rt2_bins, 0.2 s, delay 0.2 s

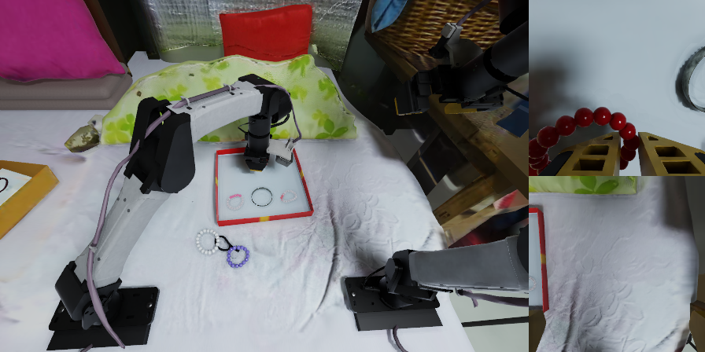R 278 -353 309, 47 0 -88, 1 -100 1, 94. L 351 -19 56, -2 2 -100, -98 19 3, 10. Camera -75 -1 556, 61 -6 -79, -5 -100 3

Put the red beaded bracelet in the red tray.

0 128 128 128 128 128 128 0 127 129 117 128 128 129 255
